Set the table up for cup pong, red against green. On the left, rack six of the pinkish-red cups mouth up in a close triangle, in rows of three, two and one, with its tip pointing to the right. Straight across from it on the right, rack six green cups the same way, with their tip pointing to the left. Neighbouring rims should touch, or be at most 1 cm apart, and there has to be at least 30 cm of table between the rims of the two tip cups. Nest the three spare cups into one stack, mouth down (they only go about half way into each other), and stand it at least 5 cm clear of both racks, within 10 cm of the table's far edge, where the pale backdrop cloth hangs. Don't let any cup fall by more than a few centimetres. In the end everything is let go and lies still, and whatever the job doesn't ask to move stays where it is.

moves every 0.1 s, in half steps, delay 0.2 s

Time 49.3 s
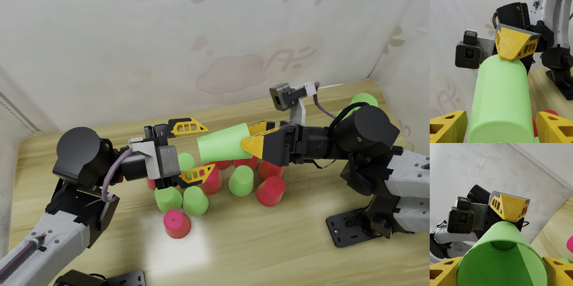C567 R509619295401487499489583555058 L497620292598500521519534408061

R555518604491550474490 L467582493499472535500
R564514621490562466490 L475584503507466548500
R577510617490566457490 L476590506513472570500
R587504609493566452490 L476588508514482584500
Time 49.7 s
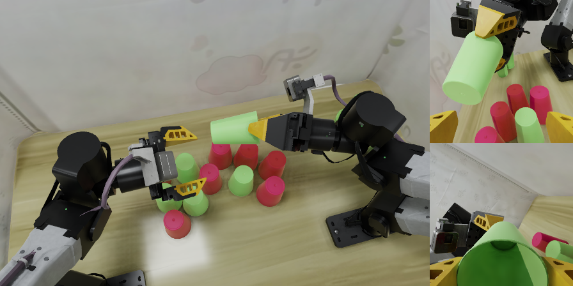C567 R514625304401502514509588548058 L493629291595512527524523406069

R601500589492560446490 L471560513521498592500
R612500575492556439490 L466542516522510594500
R623500549488550435490 L459526512518522595500
R630498532487544430490 L455516510512530594500
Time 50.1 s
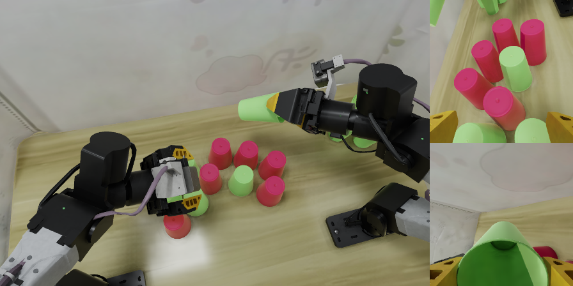C567 R530633319420543543555581521058 L489648287576558530519523405069

R639502509480538427490 L452494507509540589500
R646504496476534424490 L448482506506546585500
R649506476471528427490 L446472504501550578500
R650506464469526429490 L446470504496552573500
